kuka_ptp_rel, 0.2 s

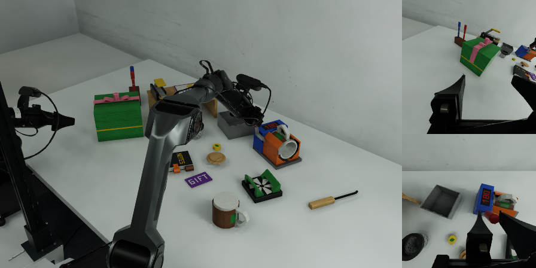R joints 22 128 -111 -32 45 44, 563 -140 128, 66 -11 -74, -9 -99 8, 39. L joints -1 1 0 0 27 -15, 171 293 119, 91 -3 -42, 7 -97 22, 100. Camera -274 -748 738, 60 59 -54, 70 -71 -1

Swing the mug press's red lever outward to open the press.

R: PTP_REL {A1 -0.09, A2 0.21, A3 -0.52, A4 0.56, A5 0.27, A6 -0.67}
R: GRIP(34.3)
